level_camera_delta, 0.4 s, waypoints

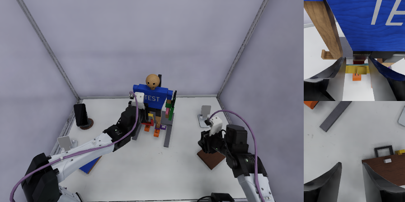R 245 623 333, -32 57 76, 92 1 39, 36. L -47 561 482, 22 18 96, 97 -4 -22, 35. Camera 836, 0 72 69, 100 0 0

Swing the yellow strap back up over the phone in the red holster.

R500500500500500500501 L504518490495502506500
